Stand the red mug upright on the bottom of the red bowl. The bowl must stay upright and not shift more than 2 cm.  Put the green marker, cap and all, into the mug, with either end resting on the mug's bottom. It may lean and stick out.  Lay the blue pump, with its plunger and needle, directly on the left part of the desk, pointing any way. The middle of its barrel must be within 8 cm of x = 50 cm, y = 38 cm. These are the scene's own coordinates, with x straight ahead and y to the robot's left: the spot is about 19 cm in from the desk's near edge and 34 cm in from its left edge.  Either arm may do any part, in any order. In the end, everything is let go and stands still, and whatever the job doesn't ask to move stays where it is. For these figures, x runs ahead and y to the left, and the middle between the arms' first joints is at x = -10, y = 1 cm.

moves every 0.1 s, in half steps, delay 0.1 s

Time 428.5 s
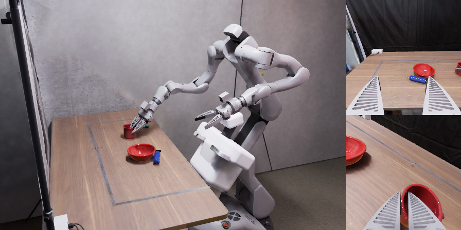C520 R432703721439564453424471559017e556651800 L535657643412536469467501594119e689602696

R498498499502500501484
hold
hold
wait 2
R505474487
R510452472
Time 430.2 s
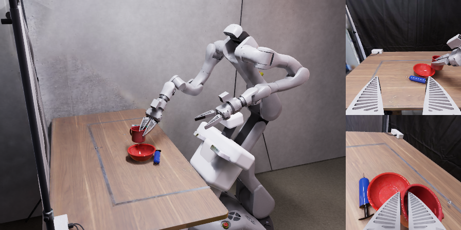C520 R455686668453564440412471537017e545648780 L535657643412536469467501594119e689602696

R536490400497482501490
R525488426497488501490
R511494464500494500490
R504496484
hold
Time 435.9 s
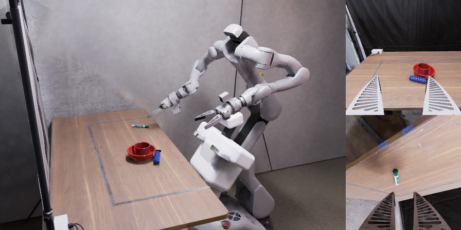C520 R459692767419559505485489402046e560628841 L535657643412536469467501594119e689602696

R531534515505502491500
R507508505
R498500506
R499500504
R499500504
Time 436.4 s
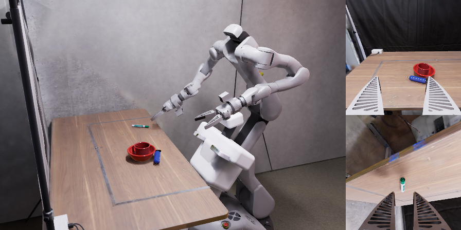C520 R464697770422562508484493401046e569633838 L535657643412536469467501594119e689602696

R499500504
hold
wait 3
R478516503
R457534506504502499500
R443548505504502499491
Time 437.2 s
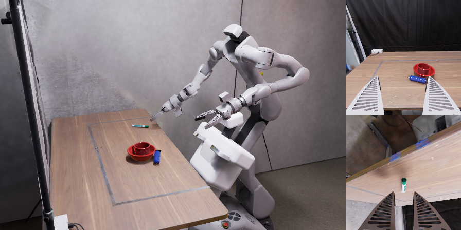C520 R461699772422562510484495401046e569634837 L535657643412536469467501594119e689602696

R437554498504500499491e491542448
R454544498503500499493e503536456
R476534496
R487520495
R489514496
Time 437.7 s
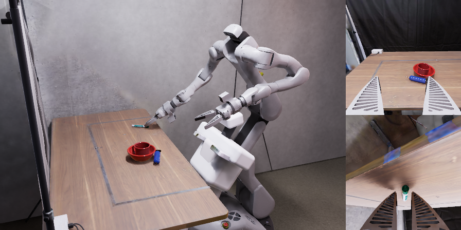C520 R451710773423563512483498402036e568641829 L535657643412536469467501594119e689602696

R496508494499500502490e509510488
R498500493499500502490e508508490
R502502494498500499496
R501502496
R502502494
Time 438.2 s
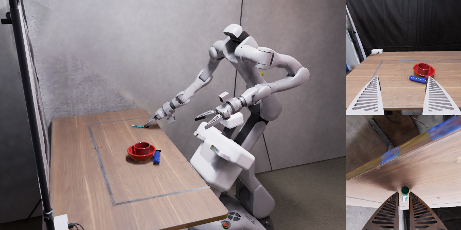C520 R450711773422562513482498402025e569642827 L535657643412536469467501594119e689602696

R502502494
R501502496498500499474
R501502496500500500474
R501500498500500500486
R500500500500500500486
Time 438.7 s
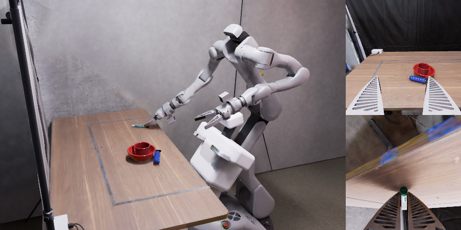C520 R450711772422562512483498402015e569642827 L535657643412536469467501594119e689602696

R500500500500500500486
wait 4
R502474490493502502490
R502448482486502503490
R500420458466510507490
R506410436449514505490e541512485
R512416415438518501490e545526463
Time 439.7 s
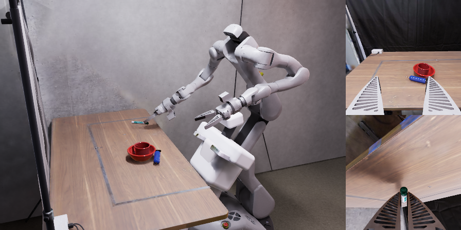C520 R450700766421561505479481404015e571642827 L535657643412536469467501594119e689602696

R518434402434518493490
R513440400434520489490
R506440402435520487490
R503442397436520483490
R502442394437520481490e504532406
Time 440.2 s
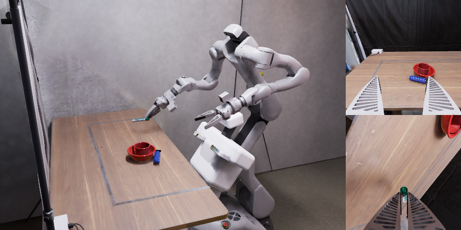C520 R454686742427566482461438432015e577649814 L535657643412536469467501594119e689602696

R501440392439518476490e494528398
R501442390440516472490
R501442386441516470490
R502448384442516466490
R503454380447514459490
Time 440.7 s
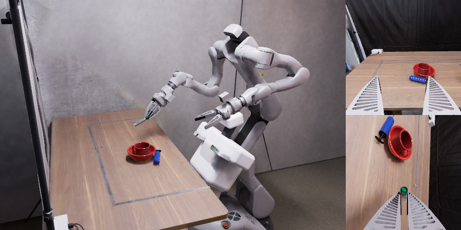C520 R458674713440567456437427475015e574654791 L535657643412536469467501594119e689602696

R502458375450512456490e442490407
R503462369454512451490e412484436
R503470369459510449490
R495476377466512452490
R502482371470512453490e439464421
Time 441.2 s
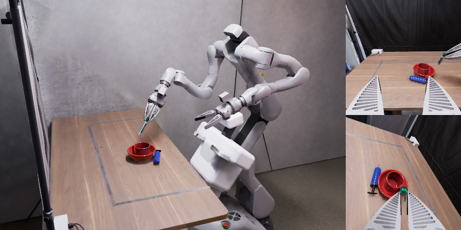C520 R461668681463566434410456507015e560651770 L535657643412536469467501594119e689602696

R506486396478510467490e453470447
R494488434489510479490
R494494468495506490490
R497494486
R496498499
